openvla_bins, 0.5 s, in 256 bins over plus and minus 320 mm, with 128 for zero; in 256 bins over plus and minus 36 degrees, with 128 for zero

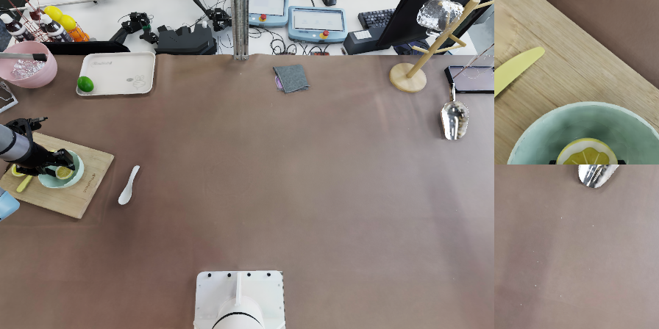R 817 32 567, 6 33 94, 96 -26 3, 88. L -620 19 778, -1 35 94, 93 -35 14, 58. Camera 795, 0 -35 -94

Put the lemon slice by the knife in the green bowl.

128 128 128 128 128 128 255 128 128 128 128 129 128 212
